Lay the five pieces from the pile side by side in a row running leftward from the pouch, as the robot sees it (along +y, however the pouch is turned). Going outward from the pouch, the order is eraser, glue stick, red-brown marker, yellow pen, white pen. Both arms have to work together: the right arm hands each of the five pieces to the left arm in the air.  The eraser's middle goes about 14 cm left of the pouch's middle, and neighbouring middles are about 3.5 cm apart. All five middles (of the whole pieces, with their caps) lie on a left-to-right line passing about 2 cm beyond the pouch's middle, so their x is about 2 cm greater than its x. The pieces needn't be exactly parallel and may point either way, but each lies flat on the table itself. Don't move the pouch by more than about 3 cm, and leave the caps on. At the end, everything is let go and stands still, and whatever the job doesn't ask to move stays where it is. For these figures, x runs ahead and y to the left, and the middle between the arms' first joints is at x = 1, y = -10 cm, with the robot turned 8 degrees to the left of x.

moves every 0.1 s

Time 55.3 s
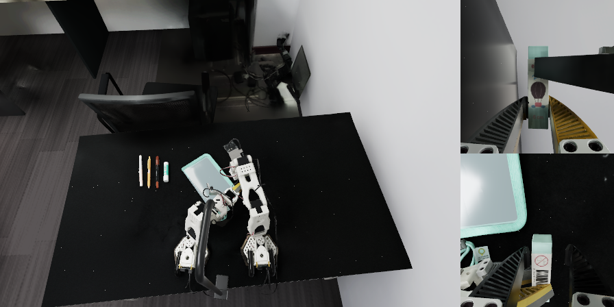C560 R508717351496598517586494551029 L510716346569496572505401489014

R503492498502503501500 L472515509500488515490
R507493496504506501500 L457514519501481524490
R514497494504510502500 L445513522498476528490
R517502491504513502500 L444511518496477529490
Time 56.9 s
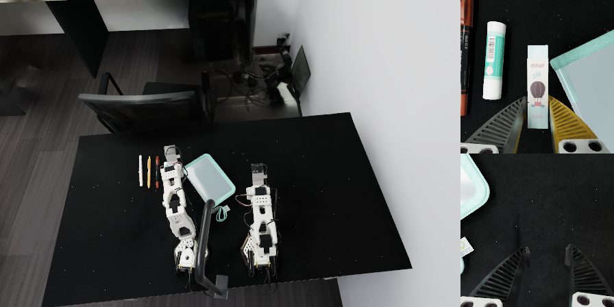C560 R522723335500595533600497507029 L448729363493594533599502515014

R503499501 L481530503485509502490
R503499501 L491534502497502501490
R502499501 L497527499
R502499501 L497519497
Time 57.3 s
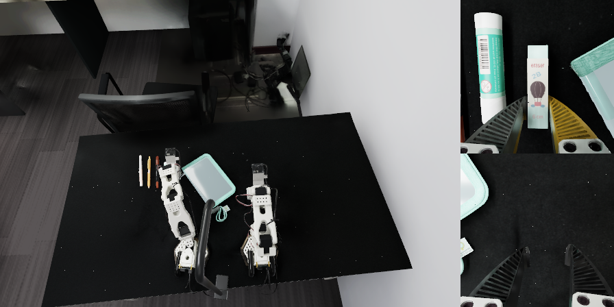C560 R522723335500595533600497506029 L445740364493596526599504510014

L497509498
L497504498
L497503498
L497503498
L497503499
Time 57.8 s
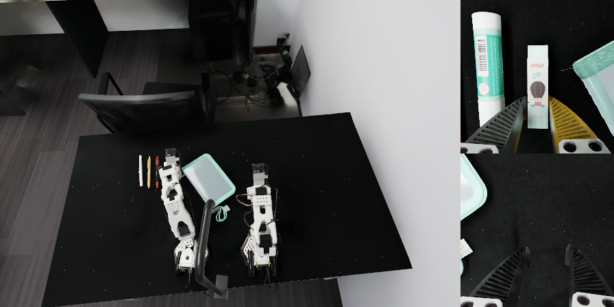C560 R522723335501595533600498505029 L445741364493596526599505510014

L497503498
L498503498
L499502499
L499502499
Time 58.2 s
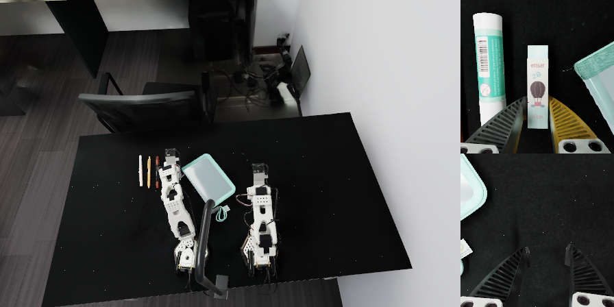C560 R522723335501594533600498505029 L444741364493596527599505510014

L499502499
hold
L499501499499500500514
L499500499499500500506
L498499499499499500509
L502500500
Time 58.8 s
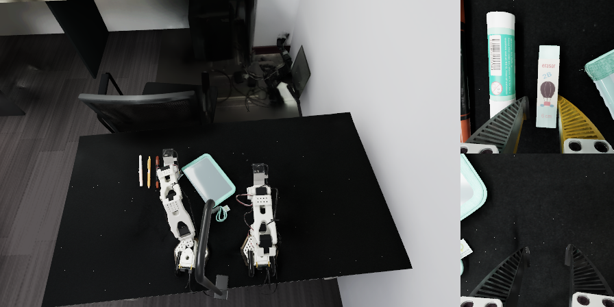C560 R522723335501594533600498505029 L442741364492596527599505512021

L502489499
L503478497
L499461496505502502509
L495449496510503505509
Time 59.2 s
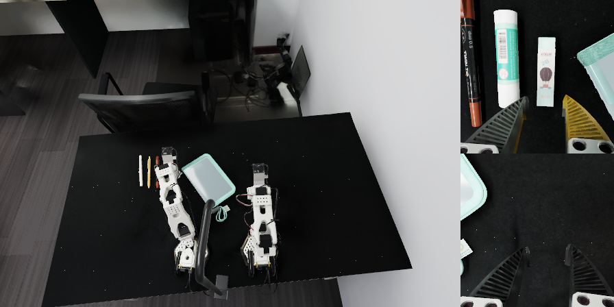C560 R522723335501594533600498505029 L443732362492596527599506510028

L488447493517505510517
L483453490520507515513
L486463492517506514510
L491474495512504511500
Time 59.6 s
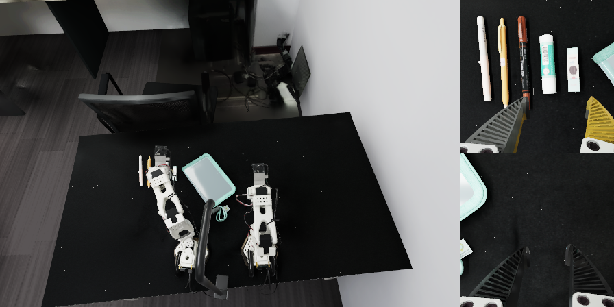C560 R522723335501594533600498505029 L437716357479586547598521505043

L496485498507502506500
L499491500504500502500
L501495501
L500495500
L500495500
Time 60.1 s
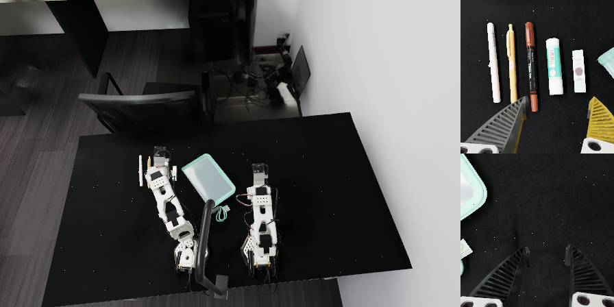C560 R522723335501594533600498505029 L437714357477584550597524505044

L501495501
L501497501
L500498500
hold
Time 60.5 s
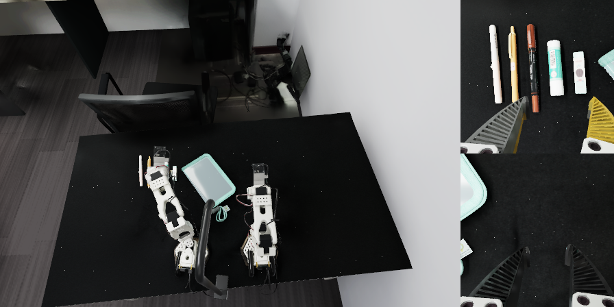C560 R522723335501594533600498505029 L437714357476583551597524505044

hold
hold
hold
hold
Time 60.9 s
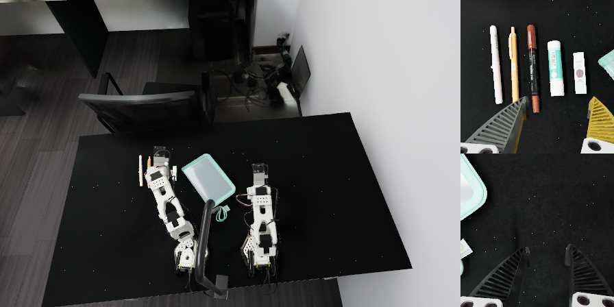C560 R522723335501594533600498505029 L437713357476583551597525505044

hold
hold
hold
hold
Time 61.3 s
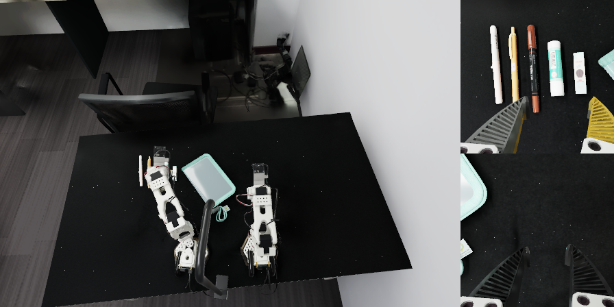C560 R522723335501594533600498505029 L437713357476583551597525505044

hold
hold
hold
hold
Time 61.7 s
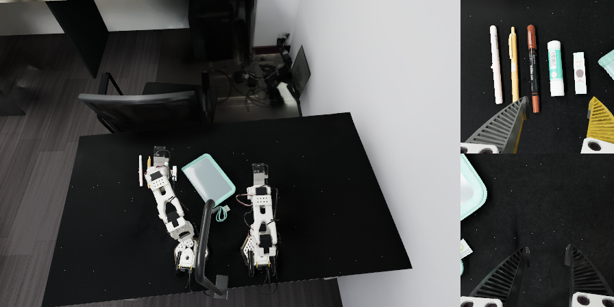C560 R522723335501594533600498505029 L437713357476583551597525505044

done
